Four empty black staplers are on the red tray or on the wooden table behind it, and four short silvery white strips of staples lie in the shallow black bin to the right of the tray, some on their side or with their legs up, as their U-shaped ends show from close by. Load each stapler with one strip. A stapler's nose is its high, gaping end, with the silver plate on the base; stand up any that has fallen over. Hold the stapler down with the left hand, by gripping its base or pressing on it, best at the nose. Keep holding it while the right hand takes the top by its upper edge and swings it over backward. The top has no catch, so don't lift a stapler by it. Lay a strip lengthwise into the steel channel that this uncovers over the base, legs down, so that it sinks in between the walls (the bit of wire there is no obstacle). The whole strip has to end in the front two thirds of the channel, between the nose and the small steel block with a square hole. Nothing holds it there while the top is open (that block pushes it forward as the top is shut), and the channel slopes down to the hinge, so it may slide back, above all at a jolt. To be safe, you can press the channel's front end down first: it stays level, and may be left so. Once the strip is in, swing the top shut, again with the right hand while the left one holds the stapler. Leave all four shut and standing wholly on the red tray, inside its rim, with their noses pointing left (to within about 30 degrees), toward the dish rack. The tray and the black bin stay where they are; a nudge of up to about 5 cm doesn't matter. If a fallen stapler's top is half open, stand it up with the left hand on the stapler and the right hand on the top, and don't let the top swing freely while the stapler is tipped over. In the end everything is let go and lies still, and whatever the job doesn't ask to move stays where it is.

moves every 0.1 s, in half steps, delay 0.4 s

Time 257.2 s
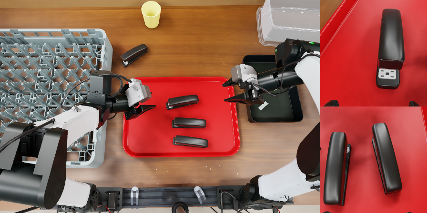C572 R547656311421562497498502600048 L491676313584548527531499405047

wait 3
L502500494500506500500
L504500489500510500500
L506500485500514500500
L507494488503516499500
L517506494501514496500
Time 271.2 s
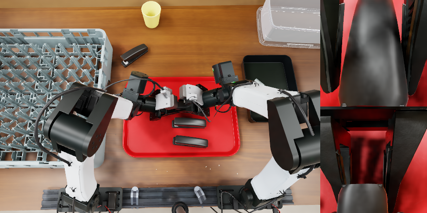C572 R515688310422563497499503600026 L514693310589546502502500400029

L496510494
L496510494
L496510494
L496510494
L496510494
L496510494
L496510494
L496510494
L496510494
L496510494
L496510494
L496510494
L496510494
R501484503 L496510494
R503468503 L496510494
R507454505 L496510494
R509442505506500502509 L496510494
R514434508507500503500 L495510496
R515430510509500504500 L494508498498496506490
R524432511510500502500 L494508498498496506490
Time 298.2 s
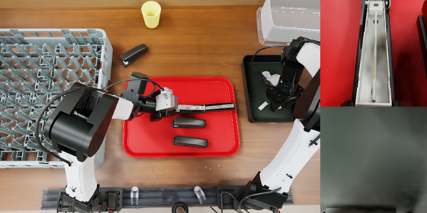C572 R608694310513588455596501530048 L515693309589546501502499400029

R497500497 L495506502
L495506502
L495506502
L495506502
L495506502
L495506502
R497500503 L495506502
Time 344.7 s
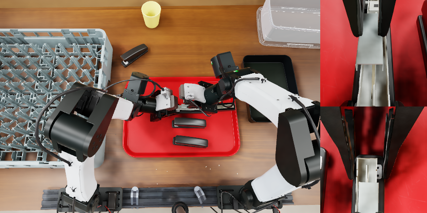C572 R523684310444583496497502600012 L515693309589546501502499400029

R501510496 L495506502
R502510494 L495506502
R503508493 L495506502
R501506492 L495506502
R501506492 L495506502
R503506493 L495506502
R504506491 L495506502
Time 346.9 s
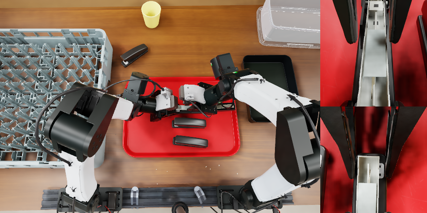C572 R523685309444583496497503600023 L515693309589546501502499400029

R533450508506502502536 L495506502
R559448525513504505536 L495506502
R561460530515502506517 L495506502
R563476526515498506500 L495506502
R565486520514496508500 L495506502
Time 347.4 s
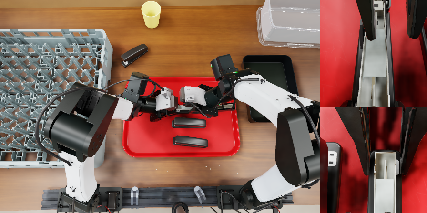C572 R525683306445583492497508600042 L515693309589546501502499400029

R568492519512496507500 L495506502
R572498514512496507500 L495506502
R573506511511496506500 L495506502
R556508510509496505500 L495506502
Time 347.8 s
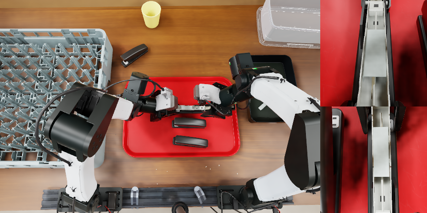C572 R539682307444583496502506600058 L515693309589546501502499400029

R550510508507494505500 L495506502
R545508506505494504500 L495506502
R539506510506496502500 L495506502
R523512513506496502500 L495506502
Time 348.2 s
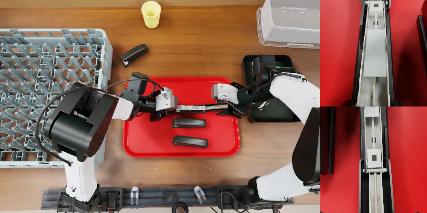C572 R550683308443582499503504600058 L515693309589546501502499400029

R510518512504496501500 L495506502
R507522509 L495506502
R505516508 L495506502
R506516507 L495506502
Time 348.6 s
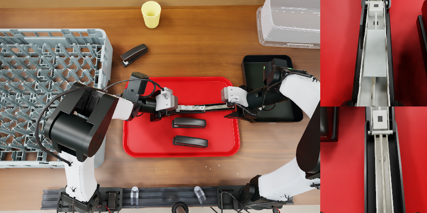C572 R555685307442581498502504600058 L515693309589546501502499400029

R505518504 L495506502
R506524502 L495506502
R504520500 L495506502
R504520501 L495506502
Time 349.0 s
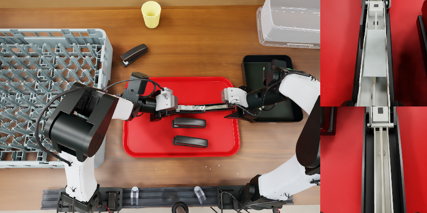C572 R556687307442581498500503600058 L515693309589546501502499400029

R504520506502500501500 L495506502
R505518504 L495506502
R503512499 L495506502
R503508497 L495506502
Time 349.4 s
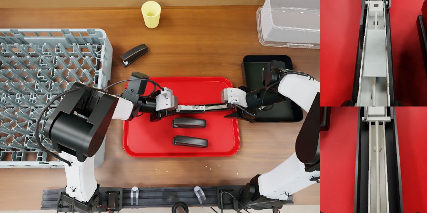C572 R556689308442581498500503600058 L515693309589546501502499400029

R503508499 L495506502
R503508499 L495506502
R503508499 L495506502
R503506499 L495506502
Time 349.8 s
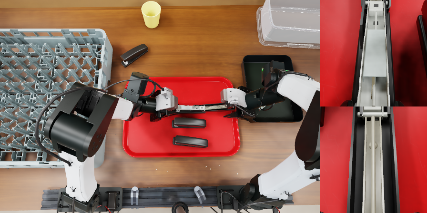C572 R556690308442581498500502600058 L515693309589546501502499400029

R502504501 L495506502
L495506502
L495506502
L495506502
L495506502
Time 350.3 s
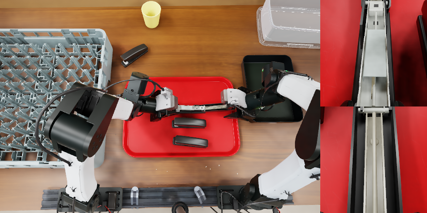C572 R557691308442581498500503600058 L515693309589546501502499400029

L495506502
R499498502502500501465 L495506502
R499498502502500501465 L495506502
R500498500500500500483 L495506502
R500498496 L495506502
L495506502
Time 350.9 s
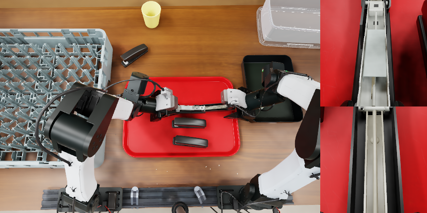C572 R557691308442581498500502600040 L515693309589546501502499400029

L495506502
R499500497498500499507 L495506502
L495506502
L495506502
L495506502
L495506502
L495506502
L495506502
L495506502
L495506502
L494506504
L494506504
L494506504
L494506504
R502482501500502500509 L494506504
R502464501 L494506504
R497448503 L493506506
R493436512508500501500 L494506511502494505490
R488432515511500500500 L493506512502494505490
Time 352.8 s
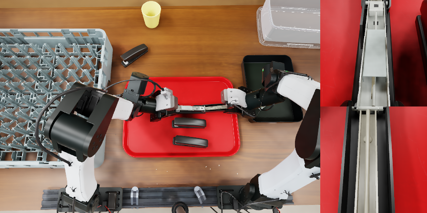C572 R557691308442581498500502600027 L515693309589545500501499400029

R484432520513500501500 L492506514500492504490
R474432522514500503500 L491506514500492504490
R467434524512500507500 L491508514500492506490
R459438523514500509500 L491508514500492506490
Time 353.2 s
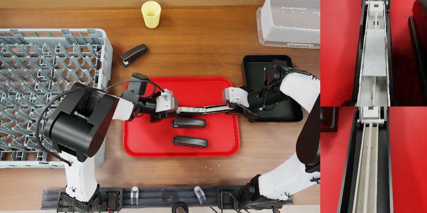C572 R556684306442581495502507600027 L515693307589545499499499400029

R453438523514500514500 L492508514502492505490
R442436523514500518500 L492506516502494505490
R434438522514500520500 L491508514502494507490
R428442522512500524500 L492506516502494505490
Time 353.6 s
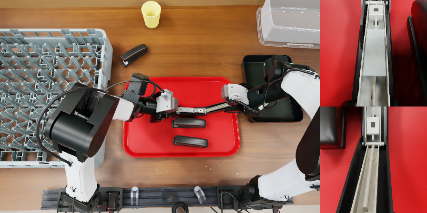C572 R553679306442582495502508600027 L515693307589545499499499400029

R424446520512500526500 L492506516502494505490
R422452520512502526500 L492506516502494505490
R420458519510502525500 L492506514504494506490
R420466515507502526500 L492506514504494506490
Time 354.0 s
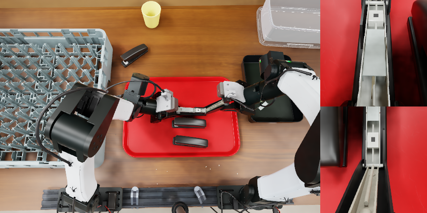C572 R548675307441581495501506600027 L515693307589545499499498400029

R425472512507504526500 L492506514504494506490
R429480512507504526500 L492506516507494505490
R434486509506504524500 L492506516507496505490
R439492509505504521500 L491508514506496507490
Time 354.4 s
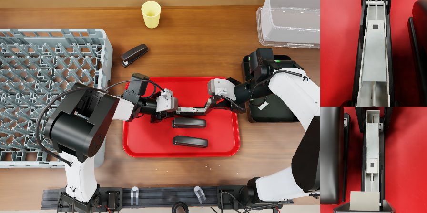C572 R537673308435576496500505600027 L515693307589545499500497400029

R443498508505504521500 L491508514507496505490
R447504510503504520500 L492506514507496505490
R452508509502502522500 L492506514507496505490
R453514510501502520500 L492508514507496505490
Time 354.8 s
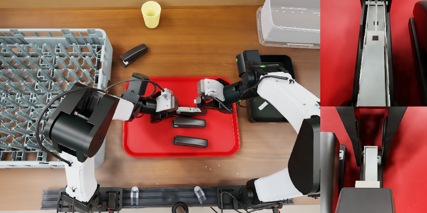C572 R529674308430572497500504600027 L515693307589545499500496400029

R456520509501502520500 L491508514507496505490
R469510510501502513500 L491508514506496507490
R475510510500502511500 L491508512506496507490
R478510513503502508500 L492506514507496505490
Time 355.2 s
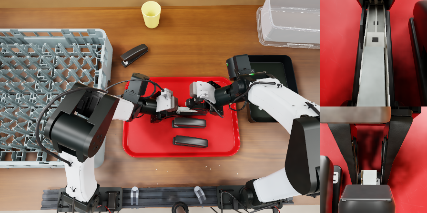C572 R522678308426567498500503600026 L515693308589545499500497400029

R476514512503500508500 L492506514507496505490
R482508513504500506500 L492506514507496505490
R485506511504500506500 L492506514507496505490
R486506514506500507500 L491506514507496505490
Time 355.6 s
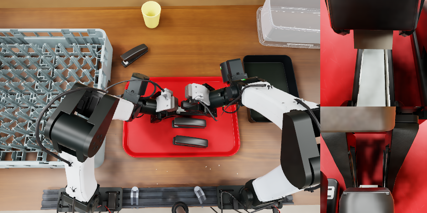C572 R519682307424565498501504600026 L515693308589545499500497400029

R484508513506500507500 L491506514507496505490
R486510514507500505500 L492506514507496505490
R486510514507500505500 L492506514507496505490
R489506513507500505500 L492508514507496505490
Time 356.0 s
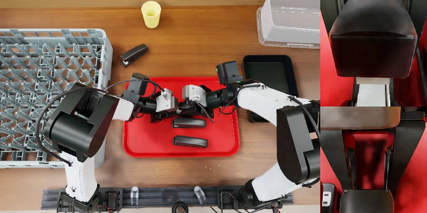C572 R517684307423564497501505600026 L515693308589545499500497400029

R491502514507500505500 L491508514507496505490
R492496514507502505500 L491508514504496506490
R492496514507500505526 L491508512504496506490
R492494514507500505526 L492506514507496505490
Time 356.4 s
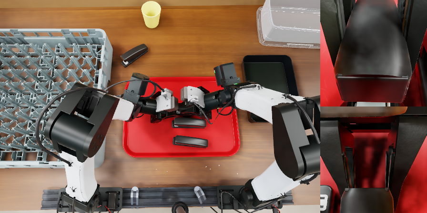C572 R516687307423564497501505600026 L515693308589545499500497400029

R493496512505500504513 L492506514505496504490
R495496509 L492506514504494506490
R496496505 L492506514504494506490
R496494505 L492506514504494506490
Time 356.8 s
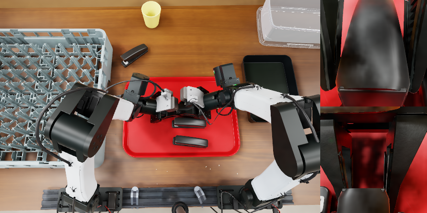C572 R516687308423563499501503600052 L515693308589545499500498400029

R497496503 L492506514504494506490
R497496503 L492506516504494506490
R497496503 L492506516502494505490
R499498504 L492506516504494506490
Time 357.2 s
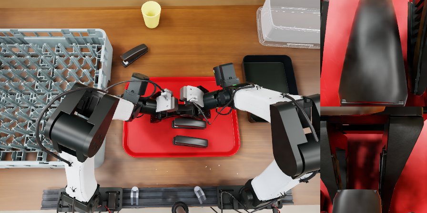C572 R516687309422563499501503600052 L515693308589545499500498400029

L492506516502494505490
L492506516502494505490
L492506516502494505490
L492506514502494505490
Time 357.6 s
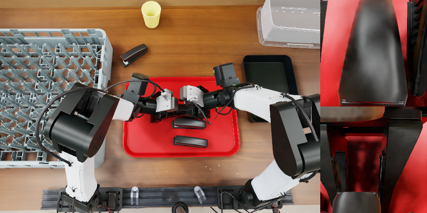C572 R516686309422562499501503600052 L515693308589545499500498400029

L492506514504494506490
L492506514504494506490
L492506516504494506490
L492506516502494505490
L492506516502494505490
R509474510504502500500 L494504511502494505490
R521446519510502502500 L497502507502494505490
R529422530516504502500 L499500504504494506490
R524426533520504503500 L497502501502494505490
R530420522518502503500 L497502501500494504520
R536416512515500501500 L497502501500496504520
